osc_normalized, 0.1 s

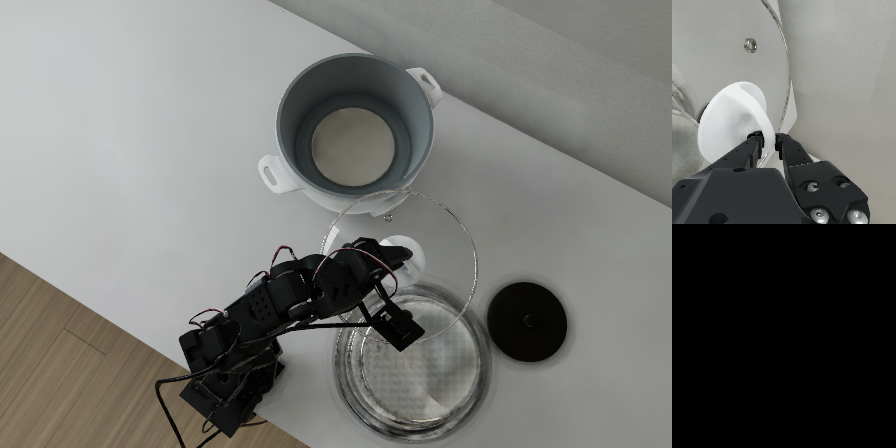R 212 -100 258, 73 -41 -54, 56 -9 82, 6. Camera 65 -112 891, 19 15 -97, 61 -79 0

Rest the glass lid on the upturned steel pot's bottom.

[-0.046, -0.095, -0.026, 0.012, 0.017, -0.119, 1.00]
